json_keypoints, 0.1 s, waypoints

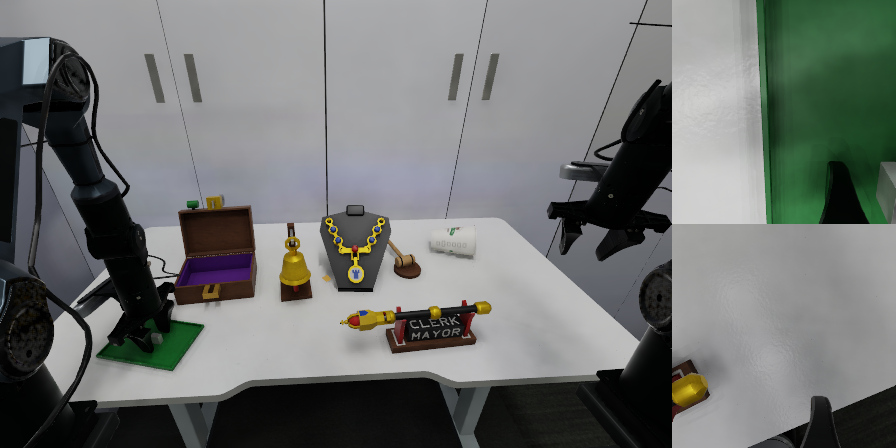R 232 -397 221, 23 -9 -97, -36 -93 0, 48. L 272 360 17, -1 0 -100, 97 -24 -1, 41. Camera -175 34 505, 87 -5 -48, -6 -100 0
{"right": {"points": [203.8, -386.2, 337.3, 244.1, -365.5, 221.1, 219.5, -428.6, 221.1]}, "left": {"points": [273.4, 359.6, 137.1, 301.4, 352.6, 16.7, 242.4, 367.0, 17.5]}}

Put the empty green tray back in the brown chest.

{"right": {"points": [204.4, -385.9, 337.5, 244.3, -365.2, 221.1, 219.1, -428.5, 221.2]}, "left": {"points": [273.3, 358.3, 136.5, 282.5, 356.1, 16.5, 263.2, 361.1, 16.6]}}
